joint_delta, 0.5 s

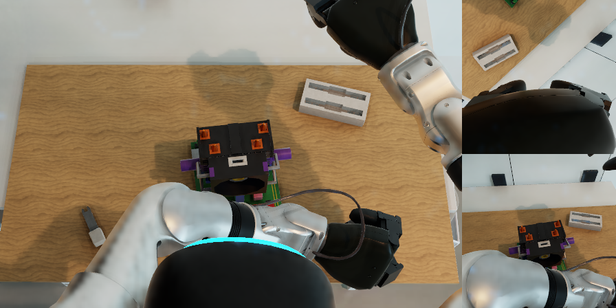R joints -69 -57 62 12 -21 -1 -5, 423 -87 253, 38 26 -89, 46 78 43, 27, tips -30 66 135, -29 100 127, -56 40 57. L joints -70 -6 -120 33 61 19 35, 221 -177 52, 56 -45 -70, -63 -78 -1, 4, tips -2 77 128, 2 88 130, 43 42 57. Camera 0 0 859, 38 4 -92, 9 -100 -1

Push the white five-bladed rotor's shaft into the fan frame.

R500500500500500500500506t500500500i500500500m500500500 L474518514454498502480496i500500500
